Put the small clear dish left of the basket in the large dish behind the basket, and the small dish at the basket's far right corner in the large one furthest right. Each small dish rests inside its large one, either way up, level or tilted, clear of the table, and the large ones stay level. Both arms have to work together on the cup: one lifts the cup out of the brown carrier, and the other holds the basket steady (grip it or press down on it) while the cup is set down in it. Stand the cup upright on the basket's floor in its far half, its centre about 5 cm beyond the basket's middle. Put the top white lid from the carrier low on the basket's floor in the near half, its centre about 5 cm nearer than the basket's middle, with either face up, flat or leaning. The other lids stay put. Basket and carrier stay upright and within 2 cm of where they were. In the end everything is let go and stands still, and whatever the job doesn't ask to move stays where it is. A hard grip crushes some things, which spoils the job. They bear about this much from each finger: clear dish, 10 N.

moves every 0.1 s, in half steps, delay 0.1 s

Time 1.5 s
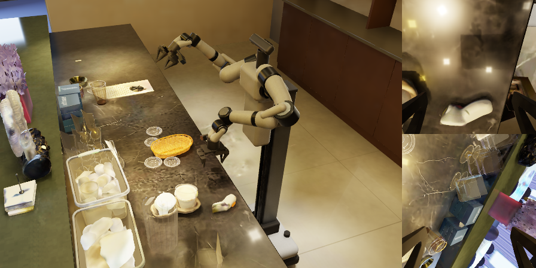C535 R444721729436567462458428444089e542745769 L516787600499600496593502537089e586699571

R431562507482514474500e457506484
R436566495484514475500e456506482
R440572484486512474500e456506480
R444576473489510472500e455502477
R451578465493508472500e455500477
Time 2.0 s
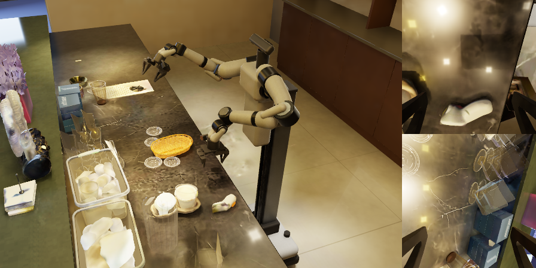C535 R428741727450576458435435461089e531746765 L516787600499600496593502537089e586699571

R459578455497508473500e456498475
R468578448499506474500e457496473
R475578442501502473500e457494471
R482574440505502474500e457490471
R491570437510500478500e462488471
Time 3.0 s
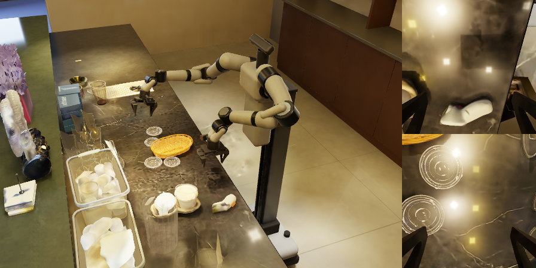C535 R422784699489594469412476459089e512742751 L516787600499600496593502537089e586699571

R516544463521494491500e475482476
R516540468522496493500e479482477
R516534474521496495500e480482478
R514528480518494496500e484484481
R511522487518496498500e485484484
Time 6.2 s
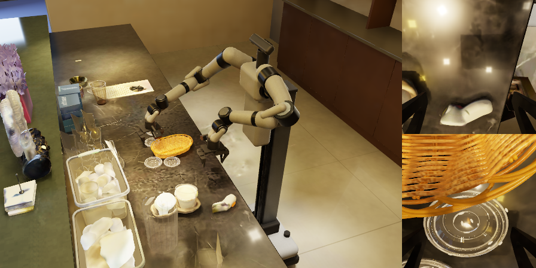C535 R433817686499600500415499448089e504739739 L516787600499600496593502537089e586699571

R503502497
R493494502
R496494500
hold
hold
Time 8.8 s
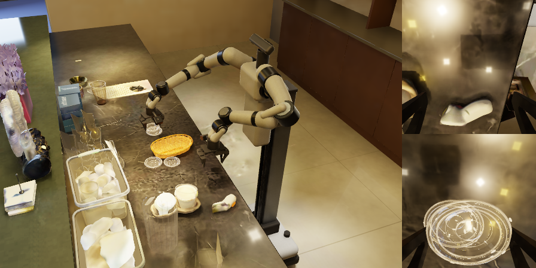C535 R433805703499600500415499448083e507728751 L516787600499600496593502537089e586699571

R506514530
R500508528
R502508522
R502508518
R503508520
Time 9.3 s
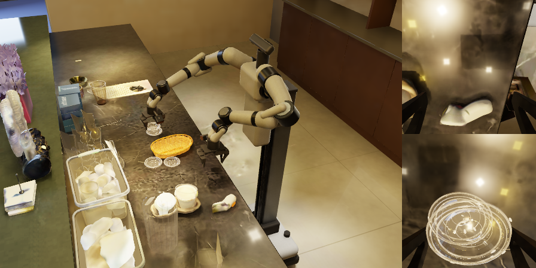C535 R434806708499600500415499447083e508726753 L516787600499600496593502537089e586699571

R506510519
R503510520
R502508511
R502506507
R503504503
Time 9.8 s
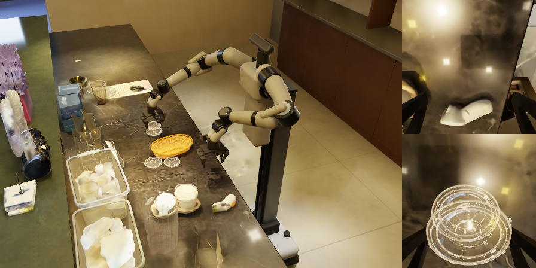C535 R434807711499600500415499447083e509725754 L516787600499600496593502537089e586699571

R503504503
R503504503
R501504503
hold
hold
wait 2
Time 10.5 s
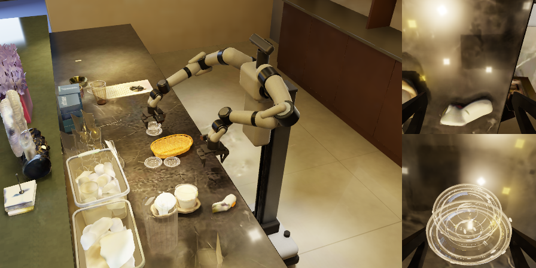C535 R434808712500600500415500448083e509726754 L516787600499600496593502537089e586699571

R500508500
R500516500
R501520503
R501518498
R498516499
R498516499
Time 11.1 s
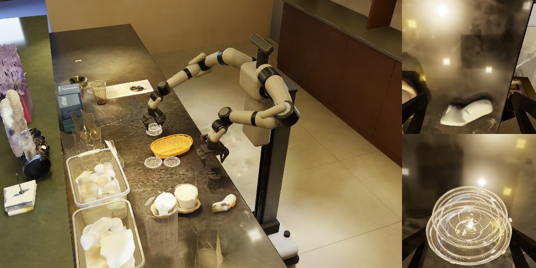C535 R434811712500600500415500448083e509727754 L516787600499600496593502537089e586699571

R498516499
R498508499
hold
R496498500
R496498500
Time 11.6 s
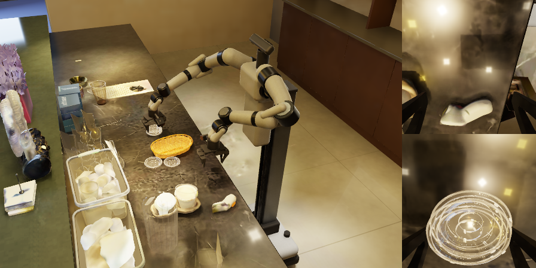C535 R435814713500600500415500448083e509729753 L516787600499600496593502537089e586699571

R496498500
hold
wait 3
R498500499500500500508
R500500500500500500508
R500500500500500500506
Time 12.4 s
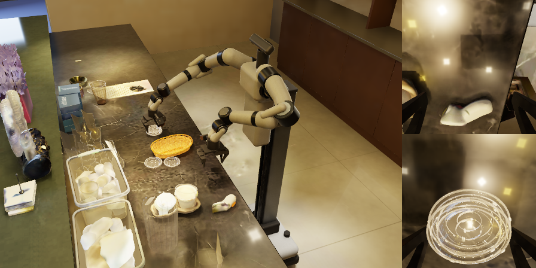C535 R434814713500600500415500448086e509729753 L516787600499600496593502537089e586699571

hold
hold
hold
R503470491502502501500 L500500489507492509500
R509442482504502501500 L501500479515482518500
R508450484 L506504477510484514500
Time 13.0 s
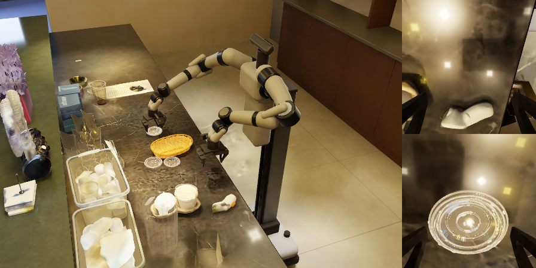C535 R435811711499600501414500448089e509728754 L515786600494600500592505540089e588698571

R508458477504504501500 L512508479510484512500
R522462463506506500500 L503502486516482521500e534464512
R524474464 L504500478509486516500e525464513
R516480457502502501500 L503496469507484515500
R521488448506506502500 L491490473513482524500
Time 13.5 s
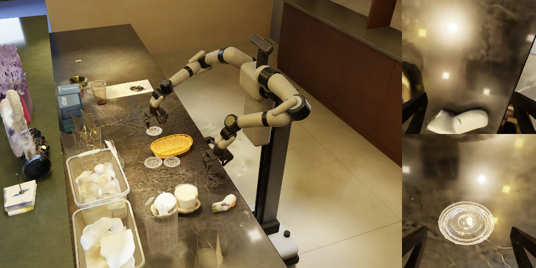C535 R438802704498600504413500450089e508723754 L517788596482598509584511553089e596692573

R524494451 L501498479510484514500
R525498443 L506502472508484514500
R525498445504504501500 L500498477514482520500
R521498454 L504500478510484514500
R525498439501498498500 L509504471508482514500
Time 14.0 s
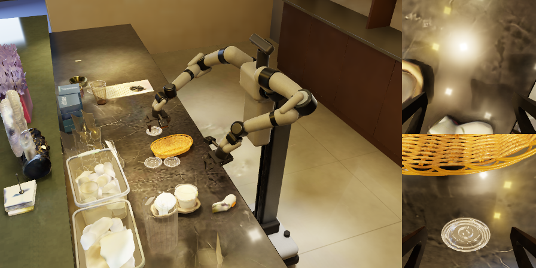C535 R443801692496600507412500453089e506725750 L516786591464592516574517565089e602688575

R523498443504502500500e481498465 L504502478514480520500
R519496454e483492470 L506502483512484515500
R520494446501500503500 L509502471508482514500
R517494442503504503500 L502498477514480520500
R520498452 L506504479510484512500
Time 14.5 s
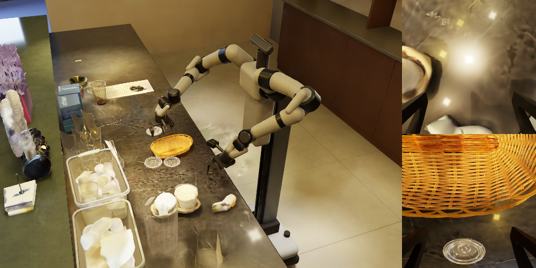C535 R447801681495599510411500455089e503726743 L516786587449584520562520576089e605686577

R525500445503500499500 L508504473510484512500
R521498448506506502500e481488453 L503500475514480520500
R519498454e483482460 L506502477510484514500
R521494442500500500500 L509504476510482512500
R516492444503504503500 L500498477516480521500
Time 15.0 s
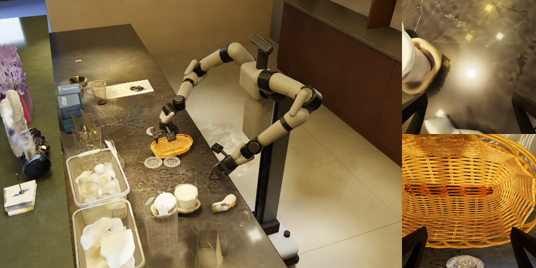C535 R453801667495599512410501455089e499727733 L517786582436574521549518585089e606686577

R520500456 L506504479510484514500
R529500445503500499500 L509506476510484512500
R523498444504504501500e487482438 L503498474514480520500
R519498454e487476448 L507504475510482514500
R521494444501500503500 L509506482510482512500
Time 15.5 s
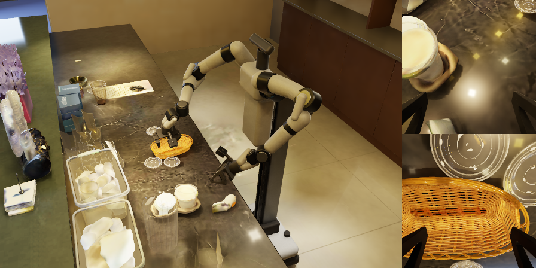C535 R458802656494599516409501458089e497726722 L517786577423561519534515593089e606688577

R517494442503506503500 L502498477514480520500
R522502457 L504504478510484512500
R526508452503498499500 L506508483511486510500
R516514461506502502500e500492442 L500500483512484515500
R521518461506504502500e502490441 L505504481512484515500
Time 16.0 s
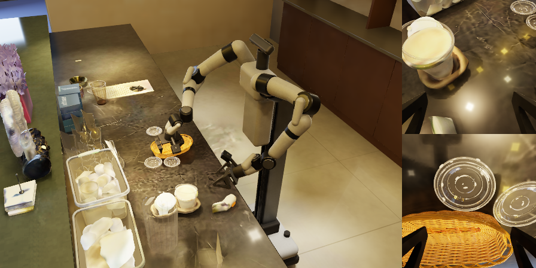C535 R462802645492598518408500460089e496726710 L518785573414549514521509597089e605691575

R517504466 L503504491507490509500
R508508477 L502502490506490507500
R506518489 L500502487506490507500
R505522491 L502504488506490507500
R510520489503502499500e505502476 L503504491504492506500
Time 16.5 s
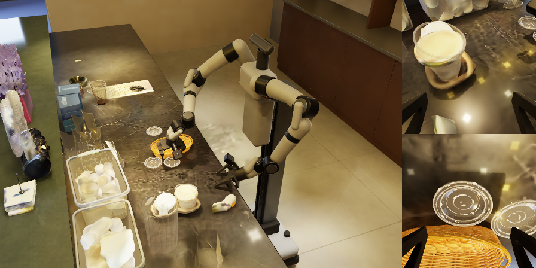C535 R464805639491598519408499461089e496725702 L518785570409541510512503599089e604694574

R508516490e504498478 L503502492504492506500
R511514493 L503502491503492503500
R505508493 L503502492503494503500
R504510495 L501502492503494503500
R504510495 L501502492503494503500
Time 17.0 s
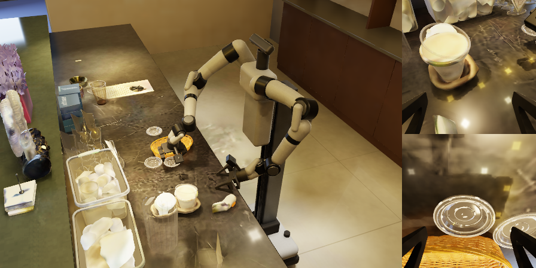C535 R465808637491597520408499461089e497726698 L519785569408537508509501600089e603695574

R506512496 L500502496503496503500
R507508498 L501502496
R504504500
R503502499
hold
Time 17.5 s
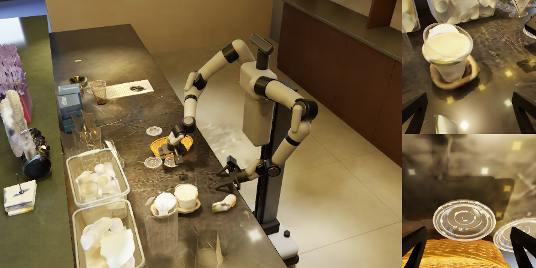C535 R465809636491597521408500461089e497727697 L519785568407536507507500600089e603696573

R502502501
R502504501
hold
hold
hold
hold
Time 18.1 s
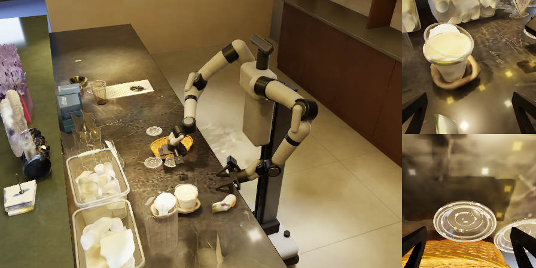C535 R466809636491597521408500461089e498728697 L519785568407536506507500600089e603696573

R504522501
R506538502
R509544503
R508532501
R499514508
R493504514
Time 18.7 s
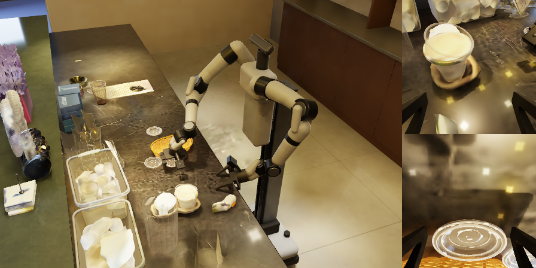C535 R467817637492597521408500462089e499732697 L519785568407536506507500600089e603696573

R490498516
R489498517
R491498514
R491498514
R492498516
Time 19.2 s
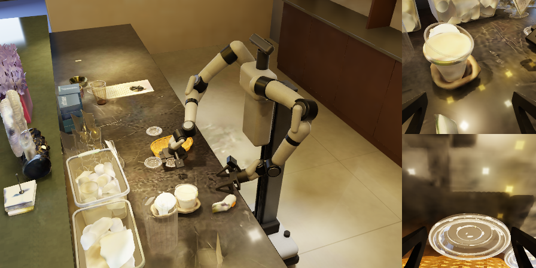C535 R466817640491597521408500461089e498732699 L519785568407536506506500600089e603696573

R494498511
R499498504
hold
hold
hold
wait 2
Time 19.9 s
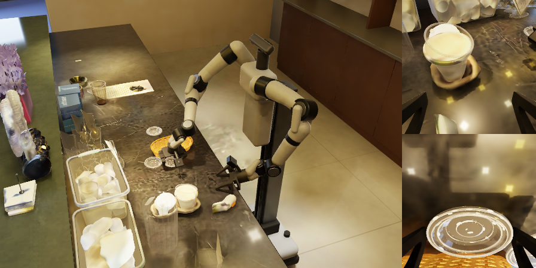C535 R465818642491597521408500461089e498732701 L519785568407536506506500600089e603696573

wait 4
R500500500502500501492
R500500500502502501492
R500500500500502500494
hold
hold
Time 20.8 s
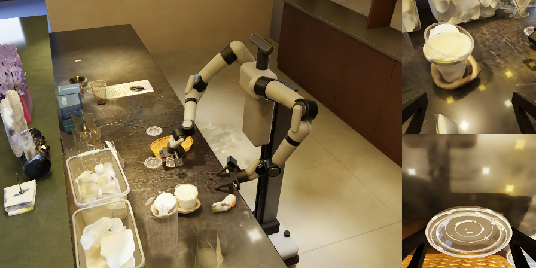C535 R465818642491597521408500461083e498732701 L519785568407536506506500600089e603696573

hold
R499500502502500501507
hold
R506482479
R515462454
R516456444
R486468457492510499500
R458482480490526498500
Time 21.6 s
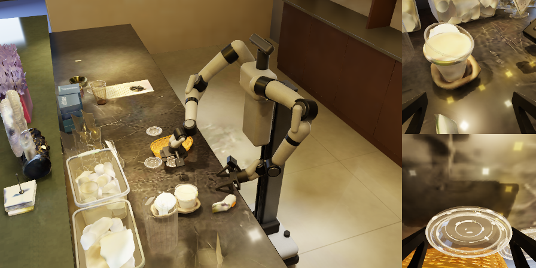C535 R466811634492598520407500463083e498729696 L519785568407536506506500600089e603696573

R440490495487536500500
R451498495487534500500
R457500490486532497500
R453498495486532497500
R457500501487528500500 L481520489
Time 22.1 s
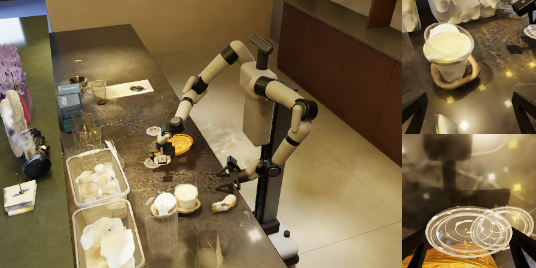C535 R452808633497599511400498492083e499730691 L519785568407536506506500600089e603697573

R467504503489522500500 L460538477
R473506503492518499500 L449544477
R480504503496512500500 L465532491
R482502502497508501500 L476532495
R484502498496508500500 L476528495
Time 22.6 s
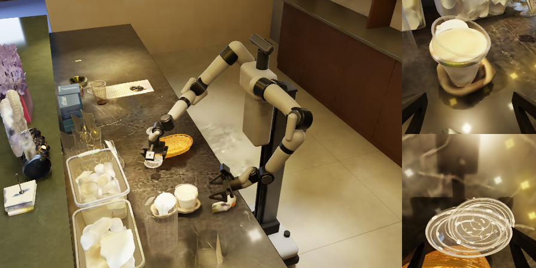C535 R444808634500600503401499511083e499731689 L511793562406535504504500600089e599705571

R482502502496508500500 L475526493
R487504501497506501500 L478522501
R489504500497504501500 L484518498
R491502497497504501500 L487514500
R492502499 L487512501
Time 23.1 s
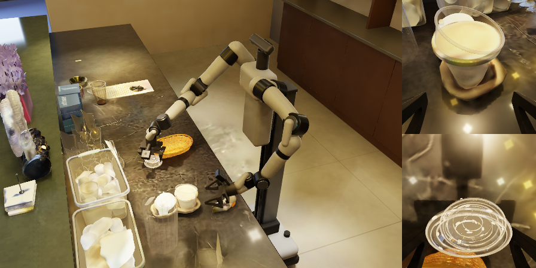C535 R441808635500600500402500518083e499731687 L507798559407535504504500600089e596711570

R494502498499502502500 L490510503
R494502498 L490510503
R494502500499502502500 L491510501
R493502502 L491510501
R494500500499502502500 L492508504
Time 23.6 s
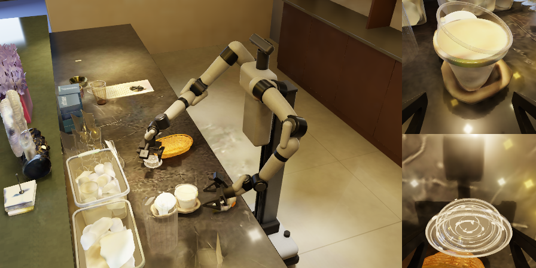C535 R439809635500600499402500521083e499731686 L504800558407535504504500600089e595714570

R496500499 L496504505
L498502506
L498502506
L498502506
L498500506
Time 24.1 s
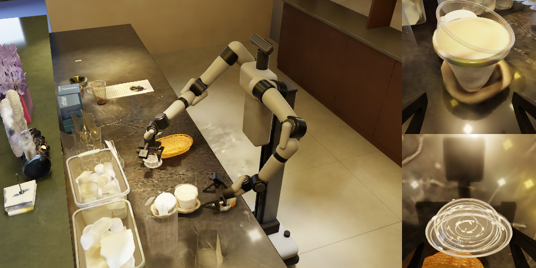C535 R439809635500600499402500522083e499731686 L504800558407535504505500600089e594714570

hold
hold
hold
hold
R504516512 L473508503
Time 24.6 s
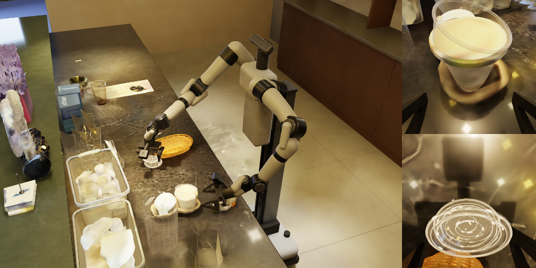C535 R439809635499600499402500522083e499732687 L504800559407536506506500600089e594715570

R509528522 L451516505
R510534529 L445516512
R507526526 L455510511
R503510510 L463504501
L468496499
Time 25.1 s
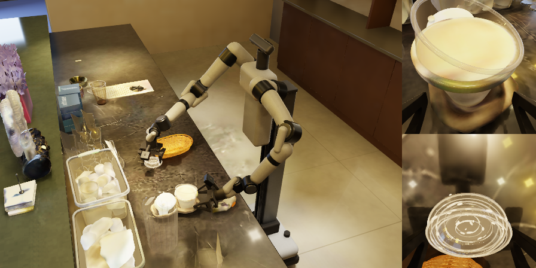C535 R440814639499600499402499522083e499736690 L494804560407536507506498600089e590720570

L474496501
L479500499
L482500496
L485498499
L487498500
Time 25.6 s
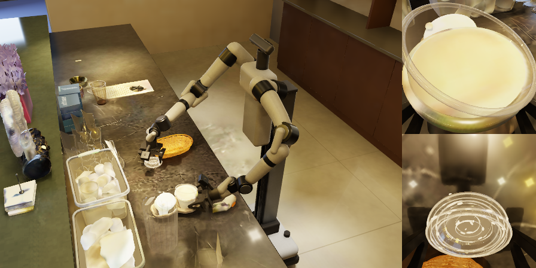C535 R440814639499600499402500522083e499736691 L489804560407536507507498600089e588722570

L488498498
L486498497
L488498498
L492498497
hold
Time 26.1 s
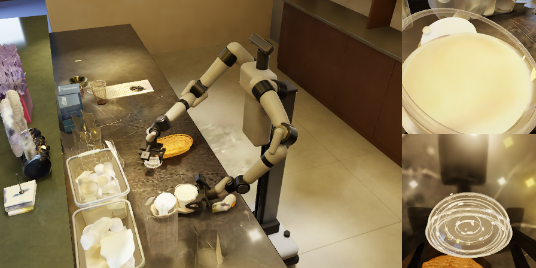C535 R440814639500600499402500522083e499736691 L486804561407536507507498600089e587723570

hold
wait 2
R500500500500500500514 L499498497497498501494
R500500500500500500507 L499500497497498501494
R500500500500500500505 L500500500500498500488
L500500500500500500488
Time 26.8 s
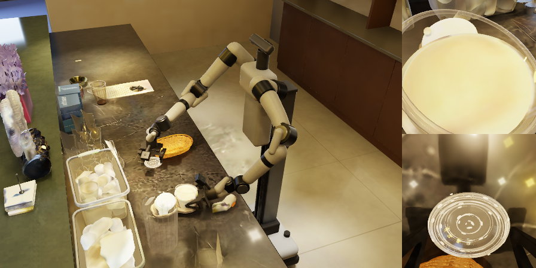C535 R440814639500600499402500522089e499736691 L486804560407536506506499600081e587723570

L501500498500500500488
L501500498500500500488
L500500500500500500488
L500498500500500500488
L500500500500500500494
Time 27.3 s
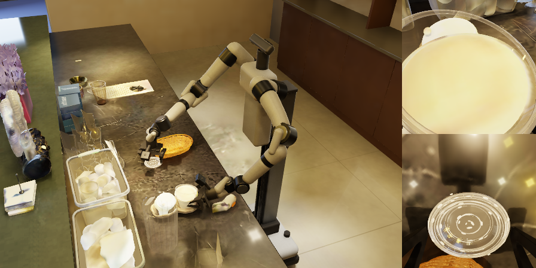C535 R440814639500600499402500522089e499736691 L486804560407536506506499600067e587723570

L500500500500500500494
R500474500497484501500 L502454501500500500494
R500448500497468503500 L504408500500500500504
R496436511495462507500 L499388504499506504500
R491440524497464509500 L494400504496510505500
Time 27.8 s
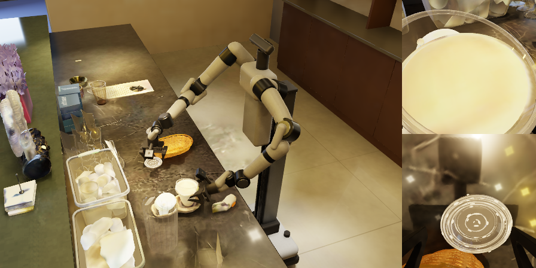C535 R442808637499600496400499506089e498734697 L487795563407537508508498600067e589716570

R505458534498464506500 L491436541499518502500
R512468536499464504500 L488460568503522499500
R506480530501478503500 L488476551502516501500
R508486535500480504500 L482486553499516502500
R520488539499472504500 L478494564499518502500
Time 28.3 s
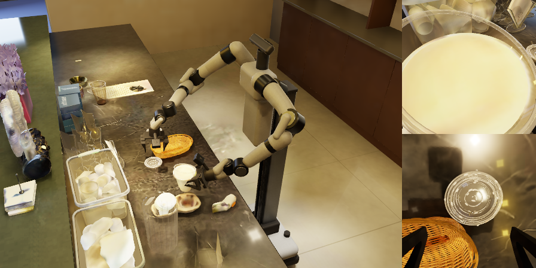C535 R443800643495600493403494479089e495729714 L485783571408536517518499598067e592707570

R517492534499478504500 L481494557501516503500
R511498545499480504500 L479492563503516503500
R523500547496470505500 L478496566500516500500
R522502540499476504500 L481494557500514500500
R520508550501480503500 L478492564501514503500
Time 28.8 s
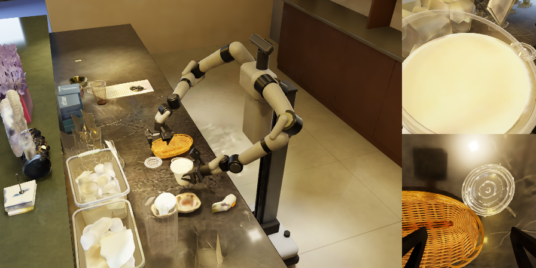C535 R449797650493599489411489456089e497726729 L481783583411537527529499596067e589709570

R527502548499472504500 L478492566501516503500
R523500536499478504500 L481494551501512503500
R517506547499480502500 L479492558501514503500
R527502548499470504500 L478494566499516502500
R523502541499478504500 L481492557499512502500
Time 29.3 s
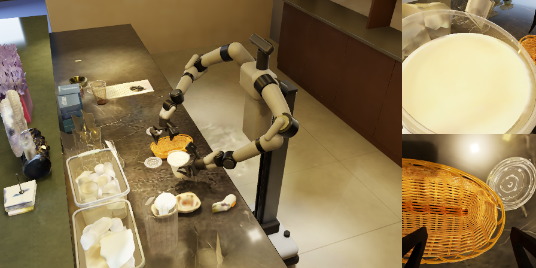C535 R454797659493599485423485438089e501721741 L477783596415537536539499592067e586712570

R517504547500478504500 L479490563501514503500
R523500547498470506500 L476494564499514502500
R520500539499478504500 L481494551501512503500
R515502546500480504500 L479490558502514505500
R523498547497470508500 L476492566499516502500
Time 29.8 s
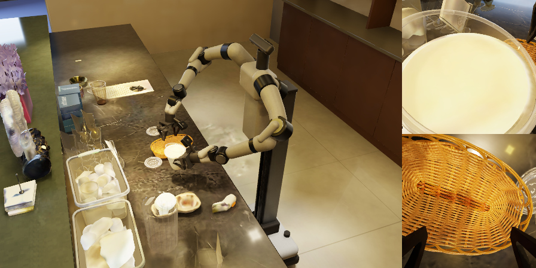C535 R460797669494598482439482423089e507715751 L472783610419536545548498588067e581716570

R520500537500476506500 L481492553499512502500
R515502546502478505500 L477486562502514505500
R524498545498468506500 L477488568500516504500
R520500539499478504500 L480492554501514503500
R515502546502480507500 L479488563501516503500
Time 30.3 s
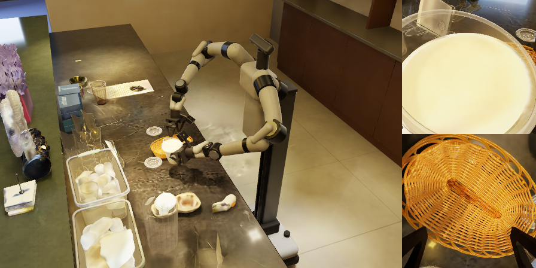C535 R467797678496597478460478411089e512709757 L468783622423537552556499583067e575721572

R523498542499468508500 L477490568501518503500
R523500536499476504500 L484492556501516503500
R510506536500480504500 L483488564503516503500
R510510529500474506500 L482494560500516500500
R511512528500476506500 L483492558502516501500
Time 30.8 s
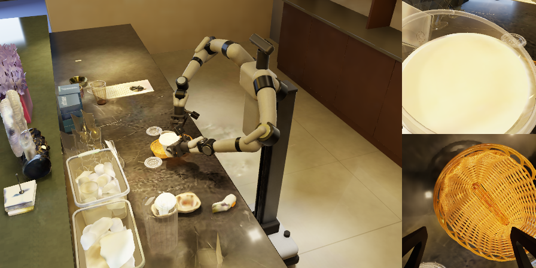C535 R472797685497597474481474405089e516704761 L464784634428537559564499577067e569725574

R507526522501488503500 L487486553503514503500
R505534510 L489490536501510503500
R504536508 L491492531499510502500
R506528500 L492492527499508502500
R502522501 L493490525501508503500
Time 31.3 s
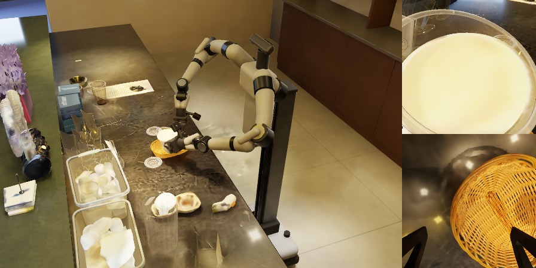C535 R474803688498597474489474404089e516706761 L461784643433537564569499573067e564728576

R499520502501498503500 L494490521501508503500
R499518502 L496492518501506503500
R499516502 L498492518
R499514504 L498492518502506501500
R499514504 L496492518502506501500
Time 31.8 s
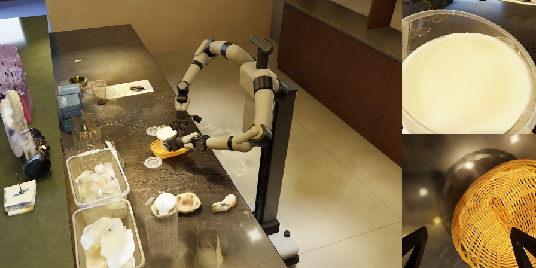C535 R475806688497597474490474404089e516708761 L460783646434536566570499571067e563729577

R499514502e500516504 L496492516499506502500
R499510502e500514504 L498492512
R499504502 L500492511
R500502504 L500492511
R498500506 L501494509
